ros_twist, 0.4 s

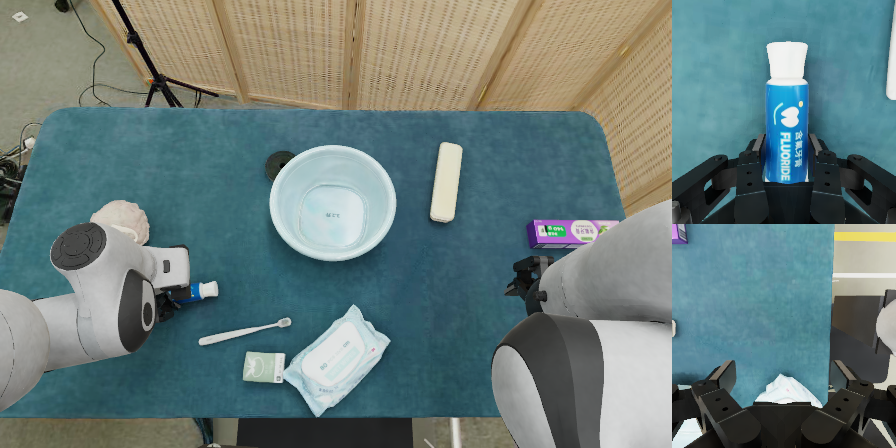R 324 -246 293, -4 -1 -100, -100 -3 4, 85. L 386 332 27, 1 0 -100, -97 -23 0, 36. Camera 241 3 856, 36 1 -93, 5 -100 1

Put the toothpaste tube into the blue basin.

right_twist: {linear: {x: 0.000, y: 0.000, z: 0.000}, angular: {x: 0.00, y: 0.00, z: 0.00}}
right_gripper: {position: 0.085}
left_twist: {linear: {x: 0.074, y: -0.111, z: 0.155}, angular: {x: 0.01, y: 0.01, z: 0.31}}
left_gripper: {position: 0.000}
